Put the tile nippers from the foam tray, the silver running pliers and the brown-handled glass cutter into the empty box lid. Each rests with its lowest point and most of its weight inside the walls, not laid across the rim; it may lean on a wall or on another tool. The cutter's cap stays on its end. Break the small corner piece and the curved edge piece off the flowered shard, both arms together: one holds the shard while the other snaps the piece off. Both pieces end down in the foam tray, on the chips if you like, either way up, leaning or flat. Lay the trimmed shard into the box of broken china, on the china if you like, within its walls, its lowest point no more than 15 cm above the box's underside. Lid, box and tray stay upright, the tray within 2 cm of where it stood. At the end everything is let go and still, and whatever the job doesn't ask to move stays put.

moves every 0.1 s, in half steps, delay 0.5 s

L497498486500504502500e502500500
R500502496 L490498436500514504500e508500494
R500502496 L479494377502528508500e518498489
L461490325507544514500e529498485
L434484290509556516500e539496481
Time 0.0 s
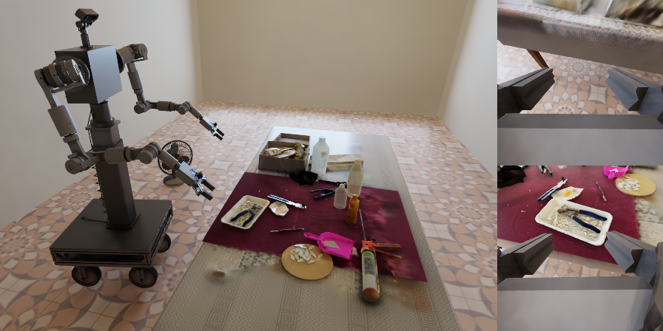C525 R460693573574567496497497400075e320645574 L456707799573568493494497400076e317647812 E500539

L399480272513568518500e543494478
L359480269517578519500e547492474
L324480286521586517500e549490470
L295484322527594515500e547488468
L279488368531596515500e547488466
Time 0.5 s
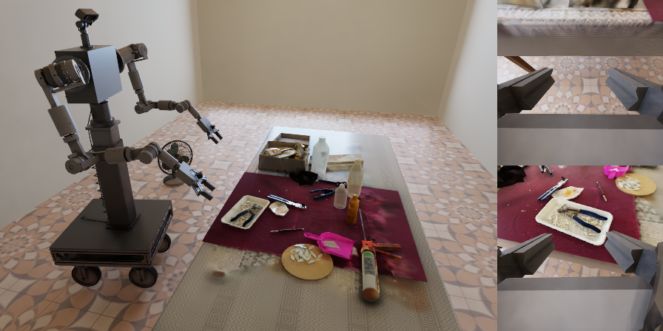C525 R460693573574567496498497400075e320646574 L448705766561576477463501407076e323647810 E500539

L281492416531594513500e543486466
L298494462530588509500e537488471
L326496497530580507500e529488473
L363498517526566505500e523490475
L403498522518548503500e515492483
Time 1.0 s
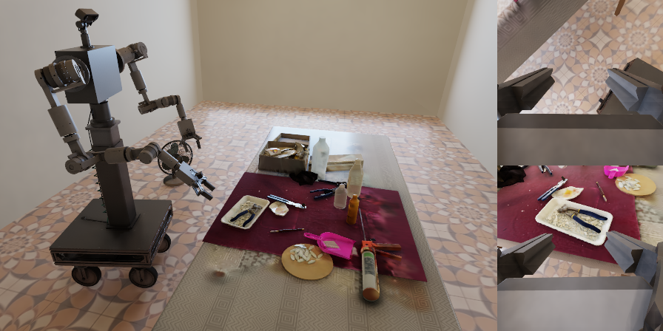C525 R460693573574567496498497400075e320646574 L406701720525590463410507457076e334644804 E500539

L442498514510530502500e508496490
L476498501504512502500e502498494
L490498494
L494498492
L494500492
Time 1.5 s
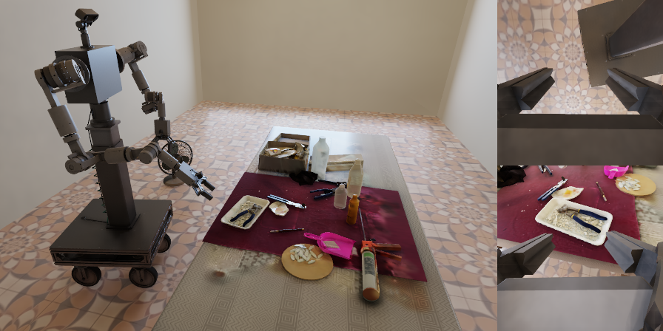C525 R460693573574567496498497400075e320646574 L362700717497598483404502529076e343641798 E500539

L494500492
L494498492
L494498494
L496500496
hold
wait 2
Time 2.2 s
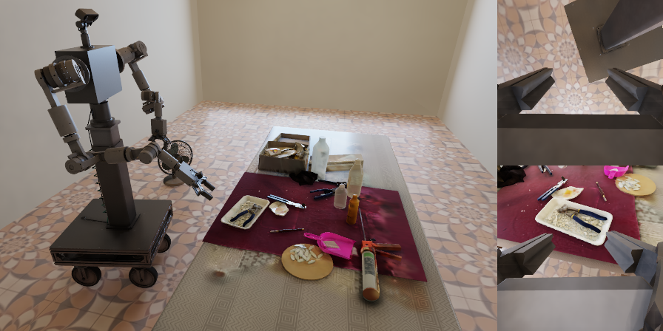C525 R460693573574567496498497400075e320646574 L358700718495599487407500538076e345641796 E500539

B504498499
B509496497
B514494496
B517493494
B519492494
B519492493
B519492493
B519492493
B519492493
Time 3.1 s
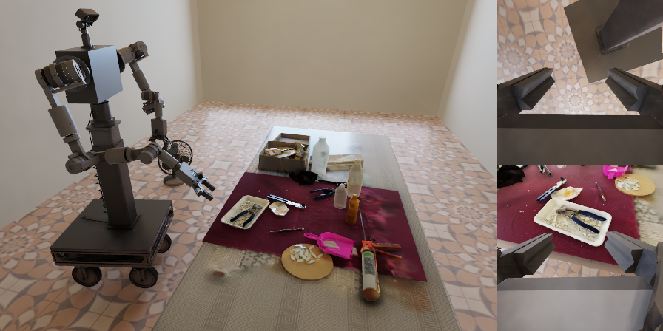C525 R461693571574567496497497400075e321646573 L360700716495599487408500538076e347641795 E500539

B519492493
B519493494
B519493494
B519493493
B519492493
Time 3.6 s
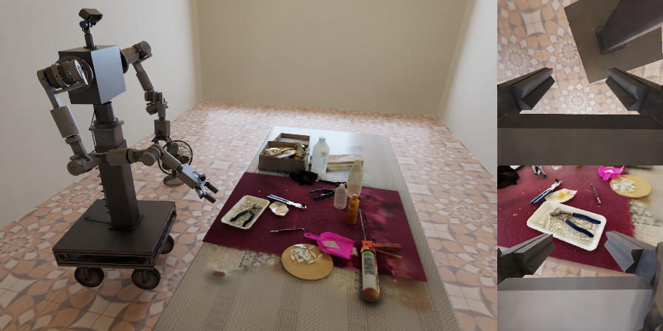C525 R465693566574567495496497400075e325646570 L365700713495599487408500540076e353641792 E500539

B520492493
B520492493
B520492493
B519492493
B519492493
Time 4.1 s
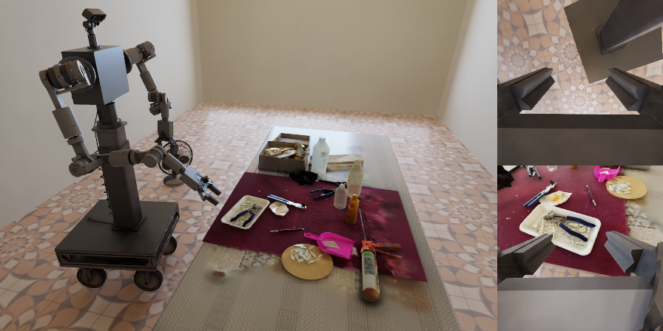C525 R468693561574567493494497400075e328646567 L371700709494599487409500541076e360641788 E500539

B519492494
B519492494
B519492493
B519493493
B519493493
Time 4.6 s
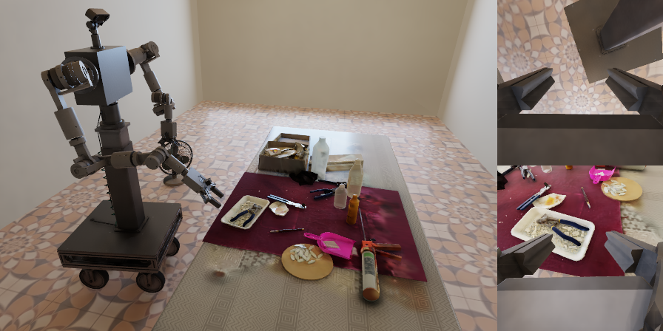C525 R472693555574567492492497400075e332646564 L377700705494599487410500543076e368641784 E500539

B519493493
B519492494
B519492494
B520492493
B520492493
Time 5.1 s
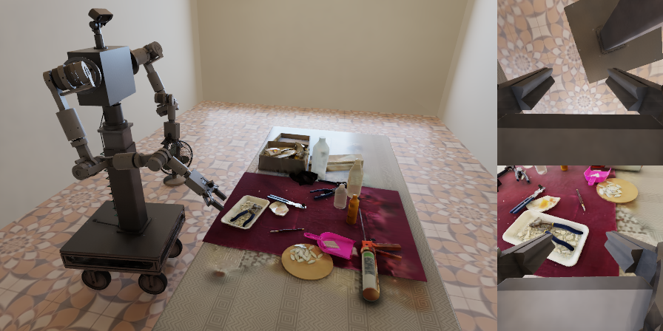C525 R476693550574567491491497400075e336646560 L383700701494599487410500544076e375641780 E500539

B520492493
B519492493
B519493493
B519493493
B519493493
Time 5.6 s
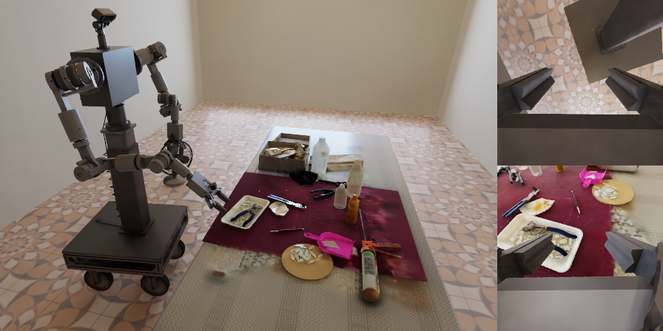C525 R479693545573567490490497401075e339646557 L388700697494599487411500545076e381641776 E500539

B519492494
B519492494
B519492494
B519492493
B519492493
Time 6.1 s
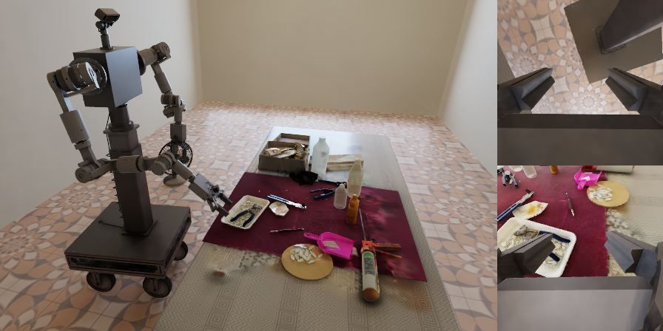C525 R482693540573567489488497401075e343646554 L393700693494599487411500547076e388641772 E500539

B520493493
B520493493
B520493493
B519492493
B519492494
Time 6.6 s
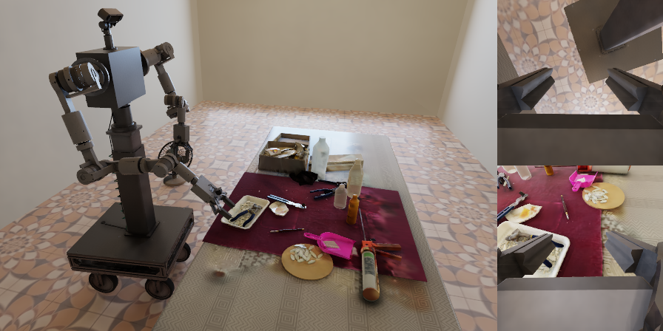C525 R485693534573567488487497401075e346646551 L399700689493599487412500548076e394641768 E500539

B519492494
B519492493
B519493493
B519493493
B519493493
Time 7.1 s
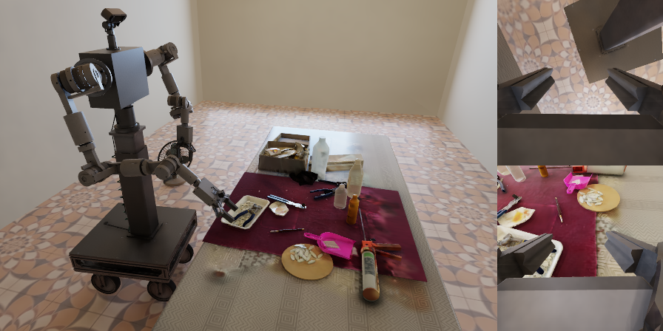C525 R488693528573567487485497401075e350646547 L405700684493599487413500549076e402641764 E500539

B519492493
B520492493
B520492494
B520492493
B519493493
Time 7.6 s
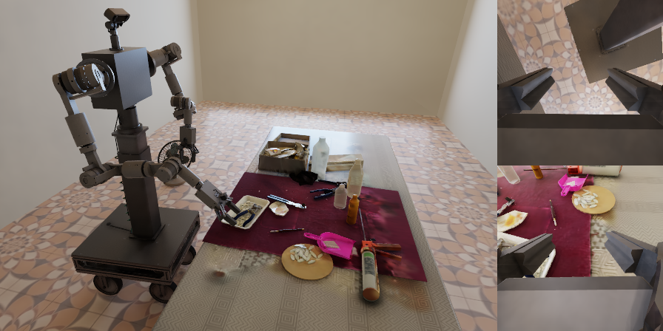C525 R491693522573567486484497401075e353646543 L410700680493599487414500551076e408641759 E500539

B519493493
B519493493
B519493494
B519492494
B519492493
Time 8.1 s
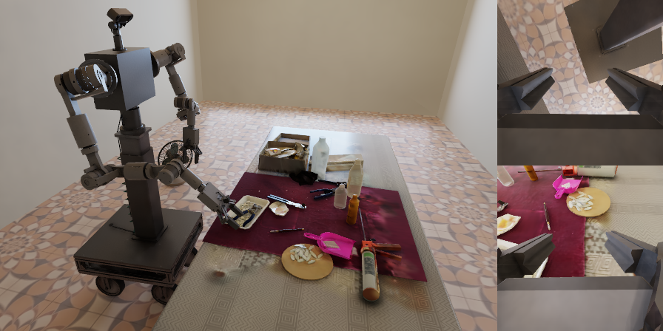C525 R494693516572567485482497402075e356646539 L415700675493599488415500552076e415641755 E500539

B519492493
B520492493
B520493493
B520493493
B519493493
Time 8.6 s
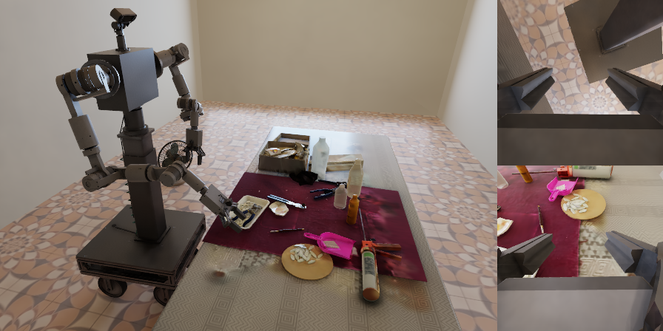C525 R497693511572567483481497402075e359646536 L420700671493599488415500553076e421641750 E500539

B519493493
B519492493
B519492494
B519492494
B519493494
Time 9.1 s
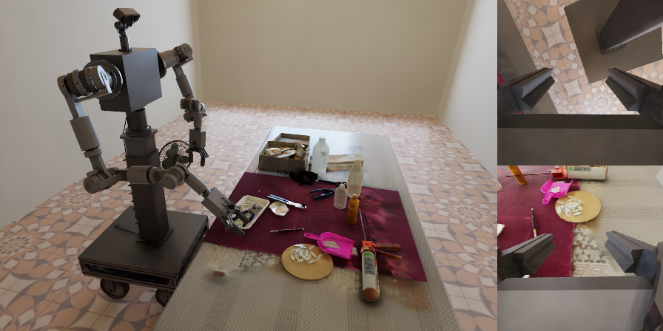C525 R500693505572567482479497402075e363646532 L426700666492599488416500554076e427641745 E500539

B519493493
B520493493
B520493493
B520492493
B519492493
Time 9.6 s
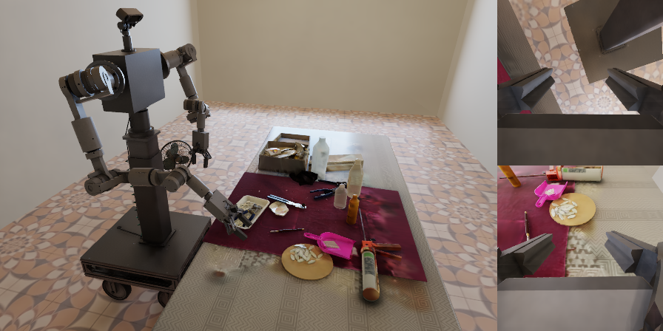C525 R502693499572567481478497403075e366646528 L431700661492599488417500556076e434641741 E500539

B519492493
B519493493
B519493494
B519493493
B519493493
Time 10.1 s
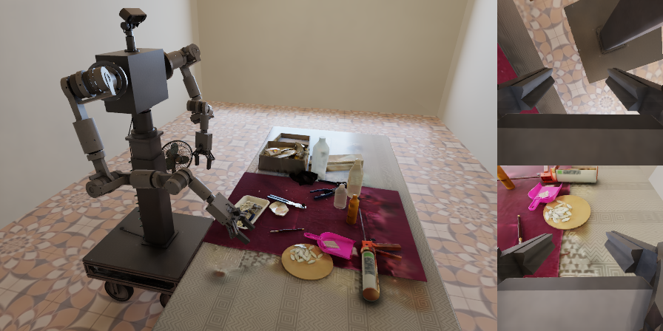C525 R505693493571567480476497403075e369645525 L436700656492599488418500557076e440641736 E500539

B520493494
B520492493
B520492493
B520492493
B519493493
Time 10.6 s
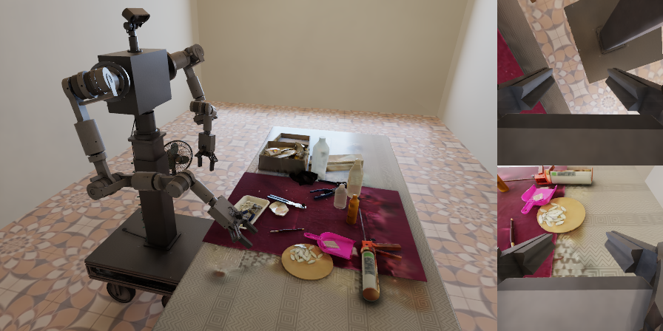C525 R507693487571567479475497403075e372645521 L441700651492599488419500558076e446641731 E500539

B519493494
B519493494
B519493494
B519493493
B519493493
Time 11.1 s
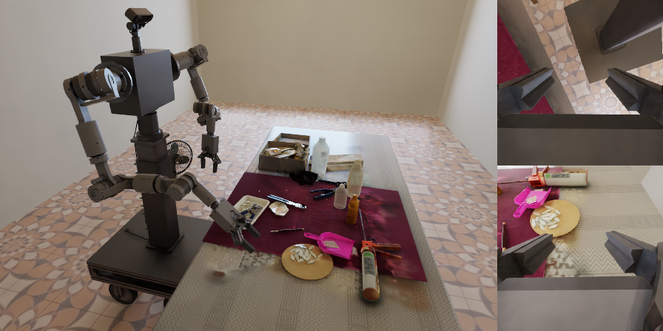C525 R510693481571567478473497404075e374645517 L446700646492599488420500559076e452641726 E500539

B519492493
B519492493
B520492493
B520493493
B520493493
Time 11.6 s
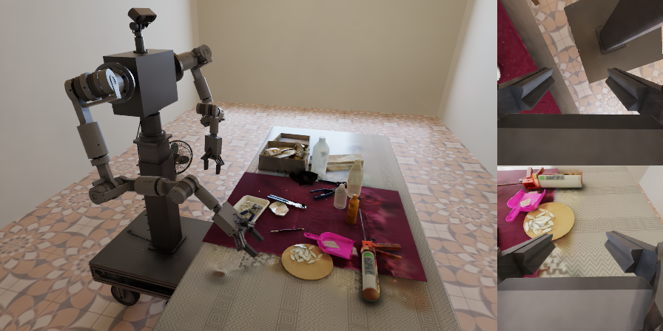C525 R512693476570567477472497404075e377645513 L450700642492599488420500561076e458641721 E500539

B520493493
B519493494
B519493494
B519493493
B519493493
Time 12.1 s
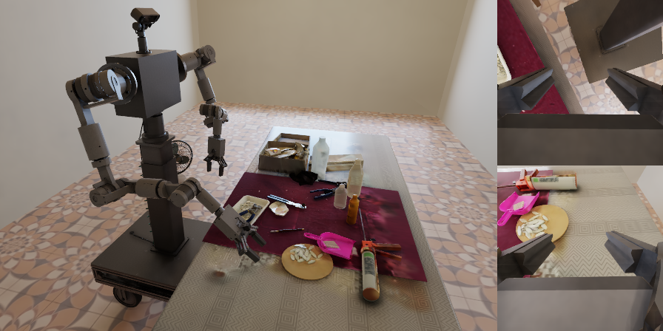C525 R514693469570567476470497405075e380645509 L455700636491599489421500562076e464641715 E500539

B519493493
B519492493
B519492493
B520492494
B520493494
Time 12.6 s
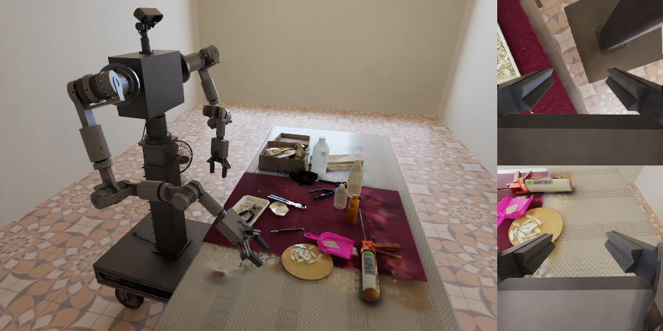C525 R516693463570567475469497405075e383645505 L460700631491599489422500563076e470641710 E500539

B520493493
B519493493
B519493493
B519493493
B519493493
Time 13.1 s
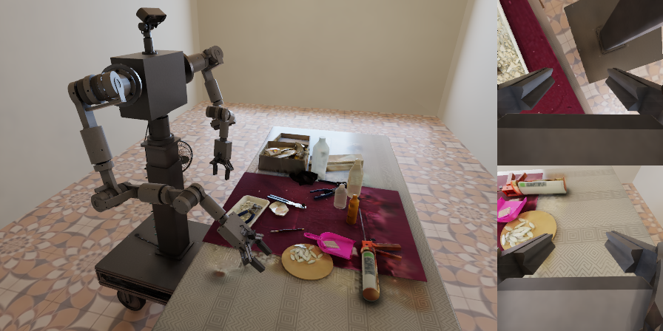C525 R518693458569567474468497405075e385645501 L464700626491599489423500564076e475641705 E500539

B520493493
B520493493
B520493494
B519493494
B519493493
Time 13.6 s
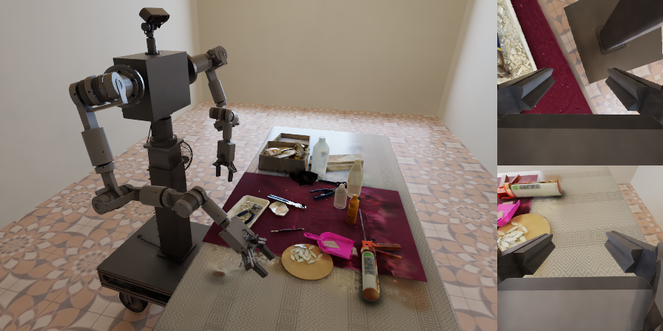C525 R520693452569567473466497406075e388645497 L468700621491599489424500565076e480641700 E500539

B519493493
B519493493
B519493493
B519493494
B519493494
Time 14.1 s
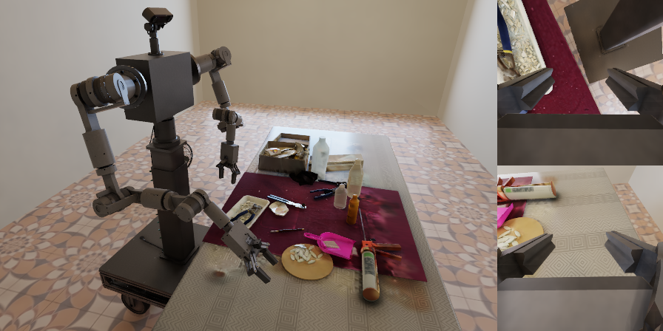C525 R522693445568567472465497406075e391645492 L473700615491599489425500566076e487641694 E500539

B520492493
B520492493
B520492493
B520493493
B519493493
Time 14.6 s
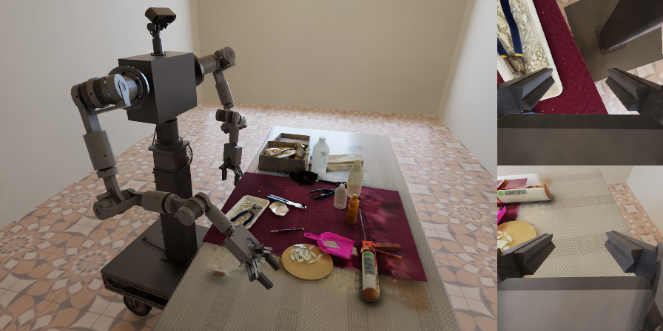C525 R524693440568567471463497407075e393645489 L477700610491599489426500567076e492641689 E500539

B519493493
B519493493
B519493493
B519493493
B519493493
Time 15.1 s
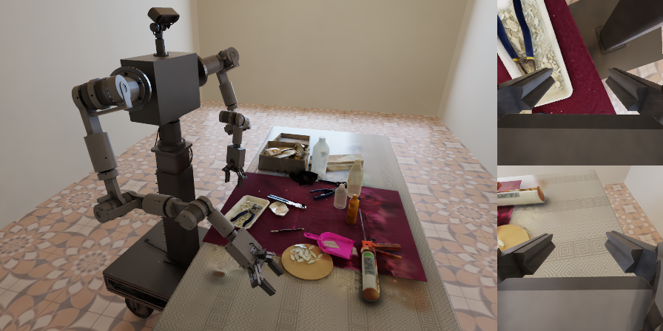C525 R526693433568567470462497408075e395645484 L482700604490599489427500569076e497641682 E500539

B519493494
B520493494
B520493494
B520493493
B520493493
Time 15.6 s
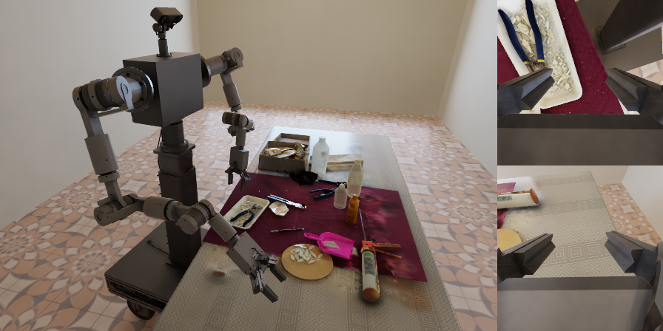C525 R527693427567567469461497408075e397645480 L485700599490599489428500570076e502641677 E500539

B519493493
B519493493
B519493493
B519493493
B519493494
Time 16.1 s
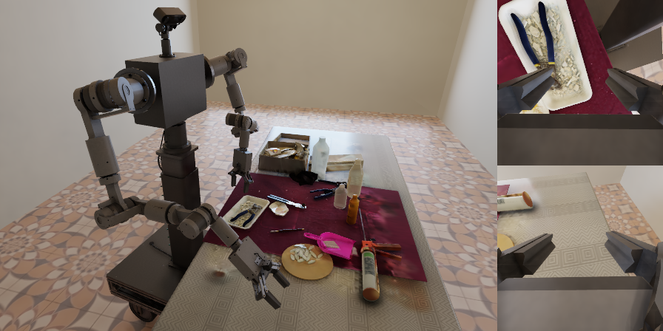C525 R528693421567567468459497409075e400645476 L489700594490599490429500571076e507641671 E500539

B519493494
B519493493
B520493493
B515495495
B511497497
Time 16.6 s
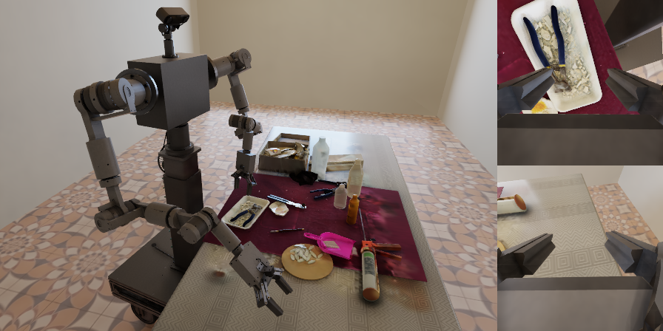C525 R530693414566567467458497409075e402645471 L494700587490599490430500572076e513641664 E500539

B506499498
hold
hold
hold
hold
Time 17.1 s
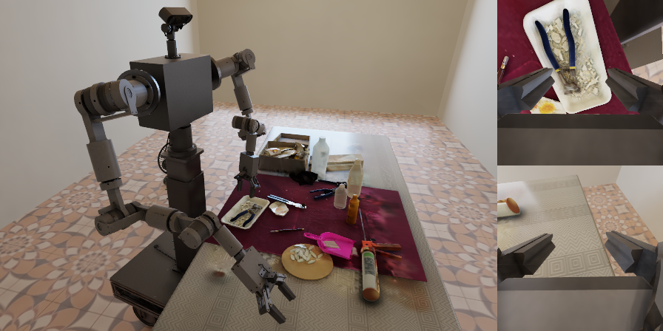C525 R531693408566567466457497410075e404645468 L497700582490599490431500573076e517641660 E500539

L502510495500500500460
L501522488500500500460
L500524487498500501469
L500524487498502501488
L501522488e518492496
L500522491e520492495
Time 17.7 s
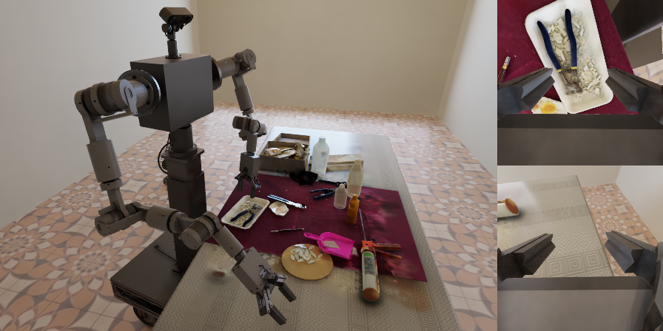C525 R531693408566567466456497410075e404645467 L497700582490599490431500573071e518641659 E500539

L503524492
L500526491
L498526492
L498528492
L498528492e512496496
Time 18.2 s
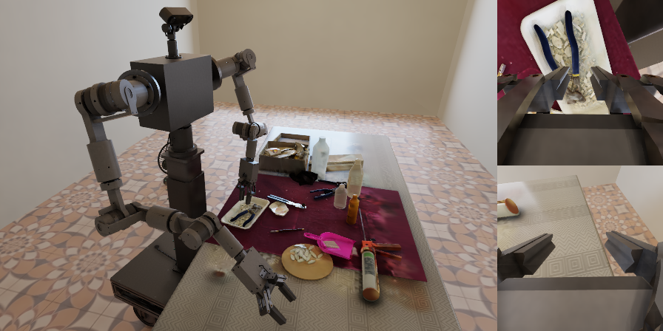C525 R531693408566567466456497410075e404645467 L496706578488599489433500574033e519640658 E500539

L498526492e513494496
L499524494
L498526496
L497518499
L497512499
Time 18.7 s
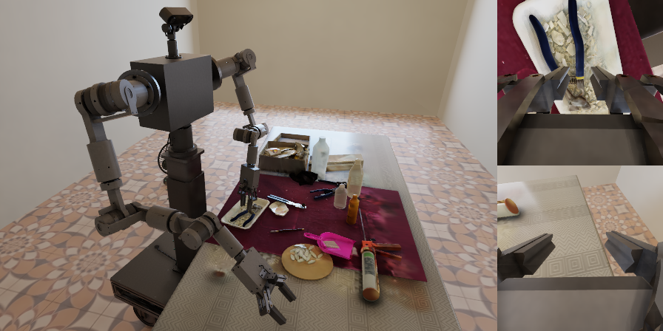C525 R531693408566567466456497410075e404646467 L496714576488599489433500574033e520640658 E500539

L499510498
L500506500e512496496
Le513496498
L502500499500502500468
L502500499500500500468
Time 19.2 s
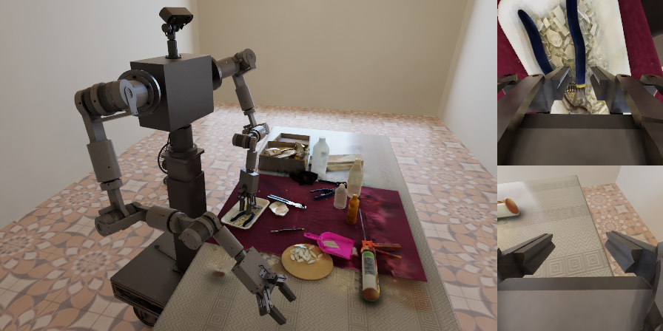C525 R531693408566567466456497410075e404646467 L496719575489599489432500573033e520640657 E500539

L500500500500500500478
L500500500500500500483
L500500500500500500483
L500500500500500500483
L500478500
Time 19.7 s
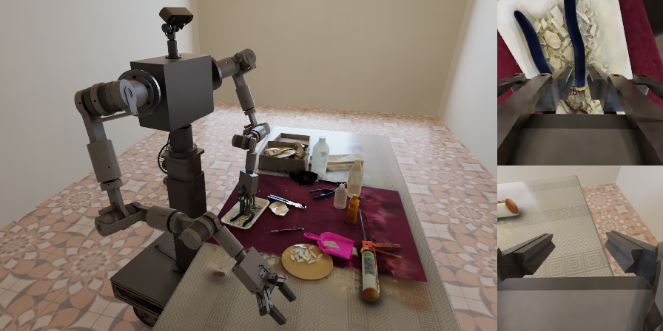C525 R531693408566567466456497410075e404645467 L496720574489599489433501574019e521639657 E500539

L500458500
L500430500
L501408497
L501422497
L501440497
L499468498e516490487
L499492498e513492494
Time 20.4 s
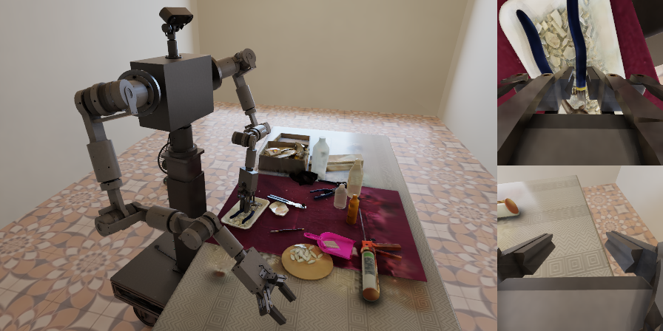C525 R531693408566567466456497410075e404645467 L496712576489599490433500574019e523638656 E500539

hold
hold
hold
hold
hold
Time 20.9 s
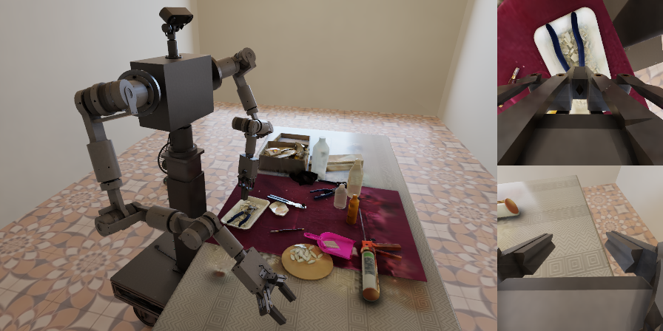C525 R531693408566567466456497410075e404645467 L495699575489599489433500574000e525636652 E500539

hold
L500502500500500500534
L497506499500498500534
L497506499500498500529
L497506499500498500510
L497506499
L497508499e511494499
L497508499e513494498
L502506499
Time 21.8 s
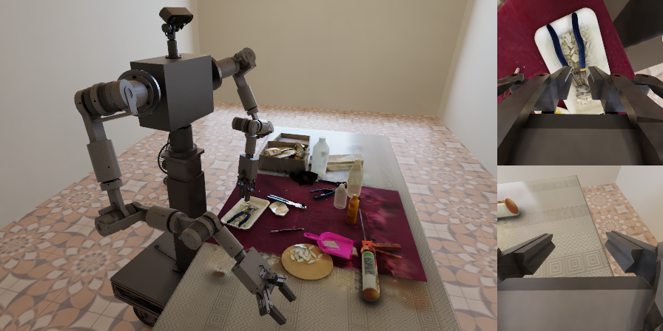C525 R531693408566567466456497410075e404645467 L495699574489599489432501574029e526636652 E500539

L500506500500498500500
L497506499
L497506499
L497506499500498500500
L497506499
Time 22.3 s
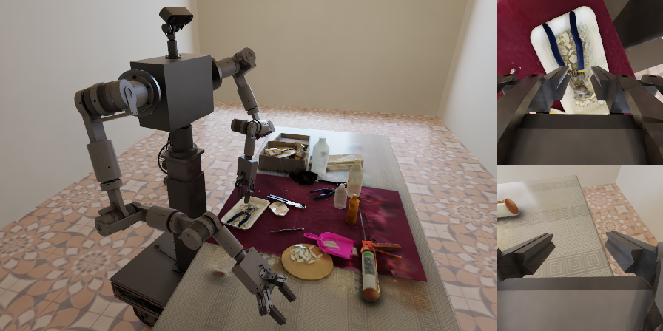C525 R531693408566567466456497410075e404645467 L494701575489599489432500573034e526636652 E500539

L497508499e510494497
L497508499500498500500e512494496
L500506500
L499506498
L499506498500498500500
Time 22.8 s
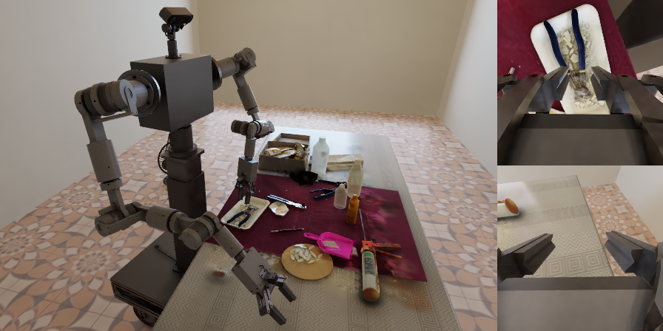C525 R531693408566567466456497410075e404645467 L495703574489599489431501572034e526636653 E500539

L497506499
L497506499
L498506501
L500506500
L499506498e509494496
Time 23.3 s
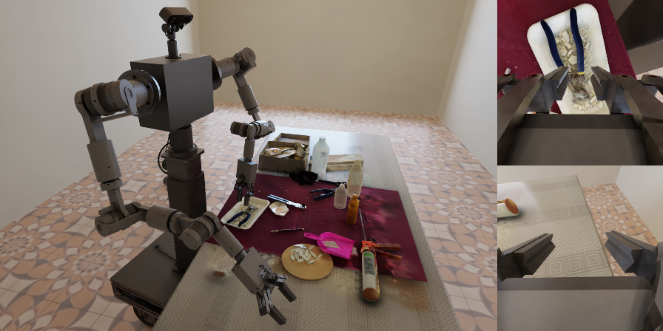C525 R531693408566567466456497410075e404645467 L494705574489599489429500571034e527636653 E500539

L499506498e509494496
L500506500
L498508501502498499500
L499508498
L499506498
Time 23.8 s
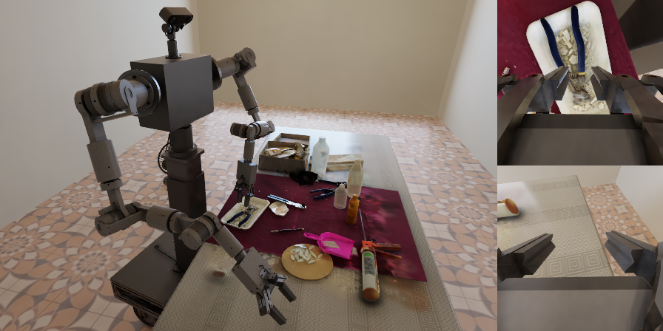C525 R531693408566567466456497410075e404645467 L493706574489599489429500571034e527636653 E500539

L497506499
L497508499
L499508498
L499506498e509496500
L497506499e509496500
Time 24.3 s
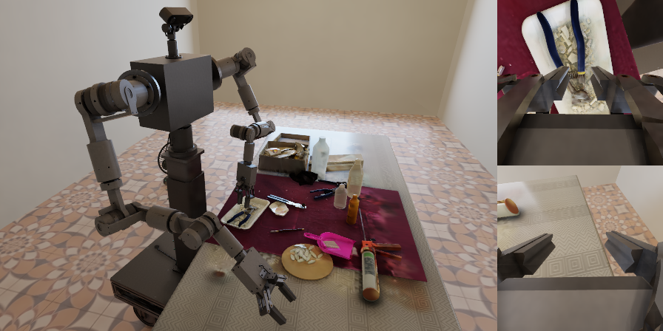C525 R531693408566567466456497410075e404645467 L494708574490599490428500570034e528635652 E500539

L500506500
L500506500
L499506498
L499508498
L497508499500498500500
